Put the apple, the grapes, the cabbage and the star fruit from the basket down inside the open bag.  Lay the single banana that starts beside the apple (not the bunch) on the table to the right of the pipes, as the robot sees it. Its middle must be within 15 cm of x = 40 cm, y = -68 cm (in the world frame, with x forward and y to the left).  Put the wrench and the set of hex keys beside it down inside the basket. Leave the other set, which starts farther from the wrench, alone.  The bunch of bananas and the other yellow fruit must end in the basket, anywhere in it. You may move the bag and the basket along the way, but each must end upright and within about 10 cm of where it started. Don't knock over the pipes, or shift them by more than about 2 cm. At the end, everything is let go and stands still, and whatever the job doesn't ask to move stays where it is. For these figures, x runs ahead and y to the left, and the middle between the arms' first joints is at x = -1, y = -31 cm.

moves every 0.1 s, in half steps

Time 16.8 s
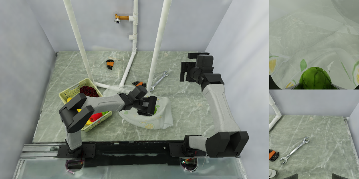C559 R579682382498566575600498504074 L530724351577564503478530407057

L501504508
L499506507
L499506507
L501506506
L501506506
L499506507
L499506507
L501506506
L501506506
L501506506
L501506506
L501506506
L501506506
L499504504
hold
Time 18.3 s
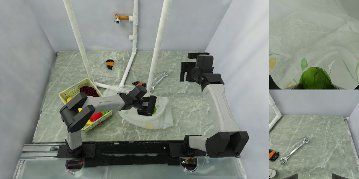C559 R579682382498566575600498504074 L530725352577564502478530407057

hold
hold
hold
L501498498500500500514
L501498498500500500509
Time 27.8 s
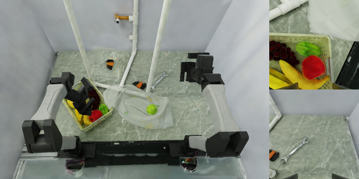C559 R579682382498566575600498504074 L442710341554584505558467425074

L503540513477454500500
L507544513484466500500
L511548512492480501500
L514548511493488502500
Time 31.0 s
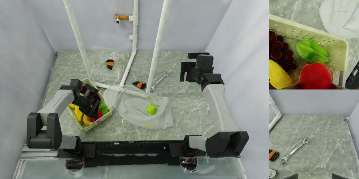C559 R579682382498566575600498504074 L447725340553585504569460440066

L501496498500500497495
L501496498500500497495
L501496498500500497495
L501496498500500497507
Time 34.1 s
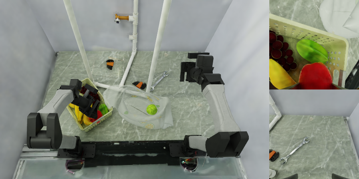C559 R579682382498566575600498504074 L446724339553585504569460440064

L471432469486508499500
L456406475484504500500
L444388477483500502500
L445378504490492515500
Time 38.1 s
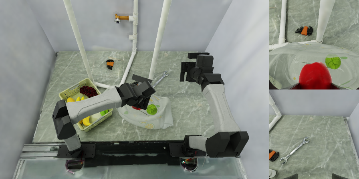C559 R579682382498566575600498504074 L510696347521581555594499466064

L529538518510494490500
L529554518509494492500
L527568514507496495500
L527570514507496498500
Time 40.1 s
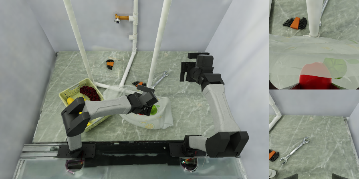C559 R579682382498566575600498504074 L516719349521581555594499466063

L501510506504496501500
L501510506504496501500
L501510506504496501500
L501510506504496501500
L501510506504496501500
L501508506
L500506503
hold
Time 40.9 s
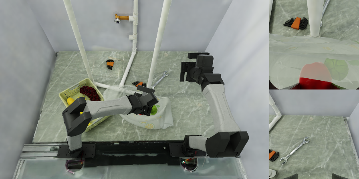C559 R579682382498566575600498504074 L517720349520580556595500467063

hold
hold
L499502502503500500514
L499502502500500500511
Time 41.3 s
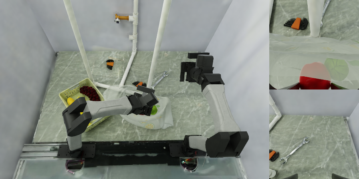C559 R579682382498566575600498504074 L517721349519580557595500468071

L500500500500500500507
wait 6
L494486498
L487476494499500502500
L467454486497500507500
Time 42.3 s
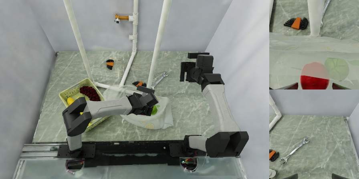C559 R579682382498566575600498504074 L516721349519580557595500468075

L448434478493502515500
L435388476493502515500
L432348476495502509500
L447368483
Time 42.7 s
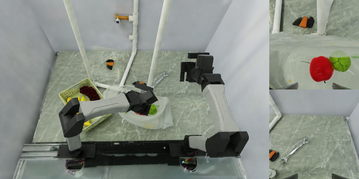C559 R579682382498566575600498504074 L511712347513583554594506468074

L442368479
L434374477495502509500
L425358475493502512500
L419340476495502509500
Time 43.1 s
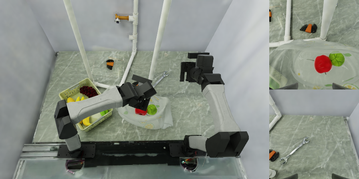C559 R579682382498566575600498504074 L507690345514582555595505468074

L428382478495502509500
L439396474487508500500
L453400469480516489500
L437418480473512483500
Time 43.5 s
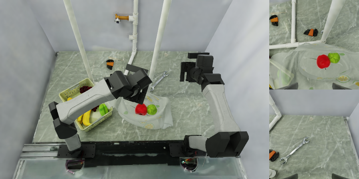C559 R579682382498566575600498504074 L502672344520583553594498467074

L416450486468506482500
L401488482465504489500
L398500474466502488500
L401506466467502484500
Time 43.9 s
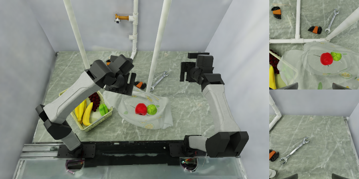C559 R579682382498566575600498504074 L489670348524587543596487473074

L402508465470502480500
L408508467475498477500
L417510466479498472500
L424510467483496471500
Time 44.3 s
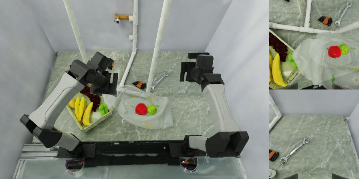C559 R579682382498566575600498504074 L472675345527591532596477485074

L431514470488494467500
L439516474494492467500
L446518474498492468500
L452524477502490468500
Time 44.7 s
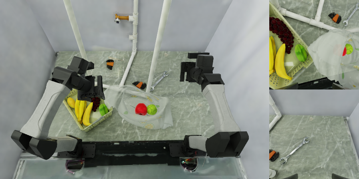C559 R579682382498566575600498504074 L458681342534590528594465500074

L454530478506488467500
L460530480508488471500
L463536485511486473500
L465540492516484474500
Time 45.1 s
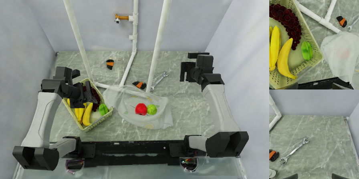C559 R579682382498566575600498504074 L449689339540586532588454515074

L465542495518482478500
L477540500515484484500
L492534504514488489500
L499530507513490490500
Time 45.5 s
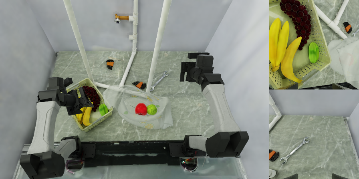C559 R579682382498566575600498504074 L444699337541583537582449524074

L497524507512488492500
L497516510511488493500
L498504509509490495500
L506502505508496493500
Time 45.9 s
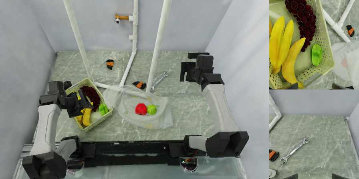C559 R579682382498566575600498504074 L443703338540582540580447528074

L508502499507500495500
L512506494504502495500
L515506491504504495500
L516504493504504495500
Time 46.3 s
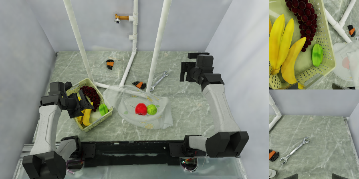C559 R579682382498566575600498504074 L444705337540583539580447529074

L513502493504504495500
L511498496504504495500
L507496498505502497500
L507494498505502497500
L507494498505502497500
L507494498505502497500
L507494498505502497500
L508496496505502497500
L507496498505502497500
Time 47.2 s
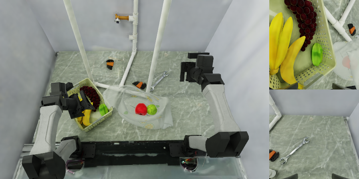C559 R579682382498566575600498504074 L445705337541582539580447528074

L507496498
L507494498
L505494497
L505494497
L505494497
L505494497
L505494497
L505496497
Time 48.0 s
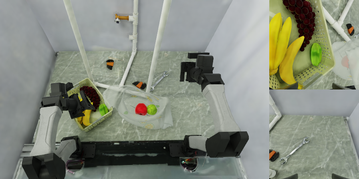C559 R579682382498566575600498504074 L445705337542582540580446527074

L504498498
hold
hold
hold
L506512515503500497495
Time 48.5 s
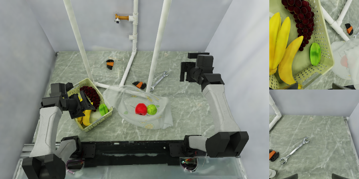C559 R579682382498566575600498504074 L445705337542581540579445527074

L512524533507498495495
L520540552511496496495
L526548570514494496495
L524546576515492497495
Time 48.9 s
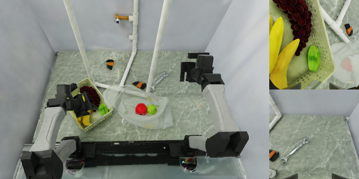C559 R579682382498566575600498504074 L450712341546579542578442524062

L526552570511492499495
L529556562509492502495
L522548549506494502500
L517544537503494503500
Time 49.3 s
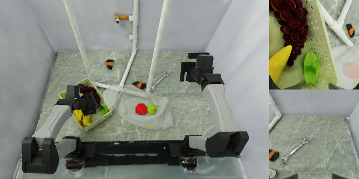C559 R579682382498566575600498504074 L456720347548577542577440523058

L510538532502494504500
L505530525501494506500
L506530521501496506500
L504528524503494505500
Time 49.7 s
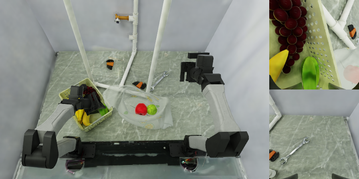C559 R579682382498566575600498504074 L458724349548577542576440523058

L502524520501494506500
L502526517501494506500
L502524517501496506500
L503526515501496506500
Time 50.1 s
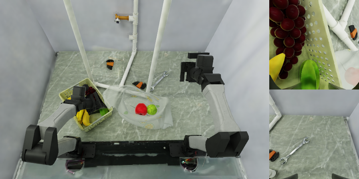C559 R579682382498566575600498504074 L460727350548577543576440523058

L498522512498496506500
L497520507498496506500
L496520505495496506500
L498524499495498506500
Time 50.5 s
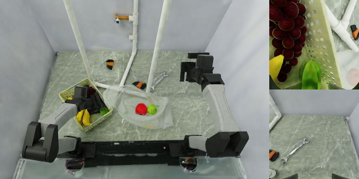C559 R579682382498566575600498504074 L460729351548577542577440523058

L500526497492498507500
L497522497495498506500
L493518502495498506500
L492514504498496506500
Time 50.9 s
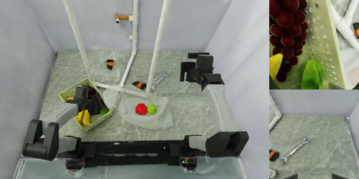C559 R579682382498566575600498504074 L461730350548578540577441524058

L493512505498496506500
L493510505498496506500
L492512504498496506500
L492512504498496506500
L492512504498496506500
L492512504498498506500
L492512504498498506500
L492512504498496506500
L492510504498498506500
L492510504498498506500
L492510504498498506500
L492510504498498506500
L492510504498498506500
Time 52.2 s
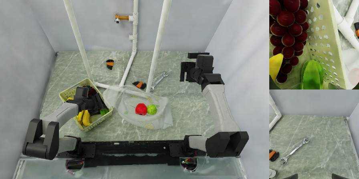C559 R579682382498566575600498504074 L461731350547579540577441525058

L493508505499496504500
L495504506
L496502505
L496500505
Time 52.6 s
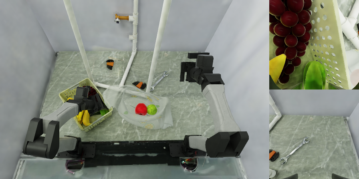C559 R579682382498566575600498504074 L460732350546580540578442526058

L499500504
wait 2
L499500504
hold
L497500503502500501495
L499500502502500501495
L499500502500500500492
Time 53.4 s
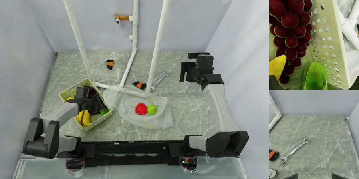C559 R579682382498566575600498504074 L460732350545580540578443526050

L500500500500500500492
L500500500500500500492
L500498500500500500492
L500498500500500500495
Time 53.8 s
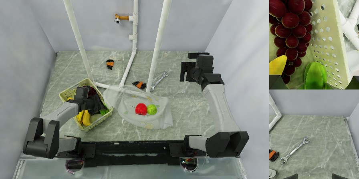C559 R579682382498566575600498504074 L460732350545580540578443526043

L500498500500500500492
L500498500500500500495
L500498500500500500495
L500498500500500500506
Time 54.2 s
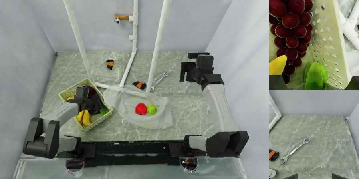C559 R579682382498566576600498504074 L460732350545580540578443526041

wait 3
L494488498498502499500
L488478496497502500500
L478460480490508500500
L470440468484514500500
L450408488493512505500
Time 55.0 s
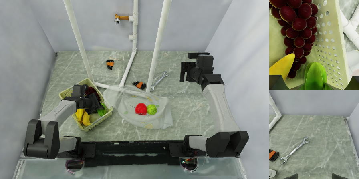C559 R579682382498566576600498504074 L456728350543582537579446528041

L437388505502512510500
L444378521513518519500
L460380527520526526500
L479394519522532533500
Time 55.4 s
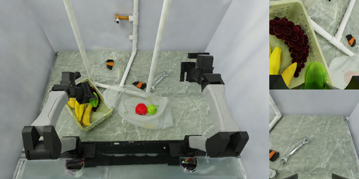C559 R579682382498566576600498504074 L447708358538581544585451519041

L486410511520534539500
L493422505517536539500
L495424506516534541500
L499428507516536541500
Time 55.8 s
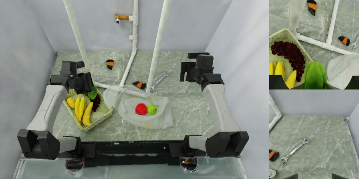C559 R579682382498566576600498504074 L448693363531581550594466497041

L505430507516536541500
L513432503515538538500
L520434501514540537500
L528438497515540535500
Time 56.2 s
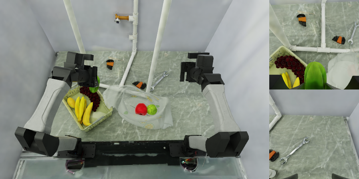C559 R579682382498566576600498504074 L452681366529579554595480477041

L535442495514542534500
L542450490512544533500
L546454491512544533500
L551464488509546533500
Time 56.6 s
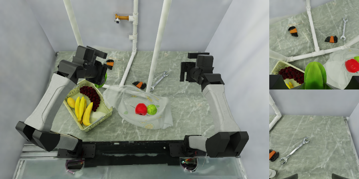C559 R579682382498566576600498504074 L463670366531577555588499452041

L555470483508546532500
L558478480508546532500
L560484477508546532500
L564492475505548532500
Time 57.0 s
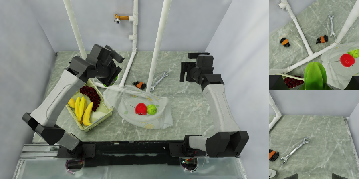C559 R579682382498566576600498504074 L476666364535578551572512432041

L567496475505548532500
L567500472508546532500
L565504468508546532500
L539502477505532525500
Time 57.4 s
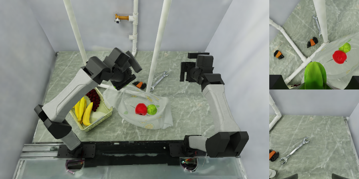C559 R579682382498566576600498504074 L490666359538581545551523417041

L538502479507532523500
L546506475508534525500
L538504479508528522500
L551508472508534522500
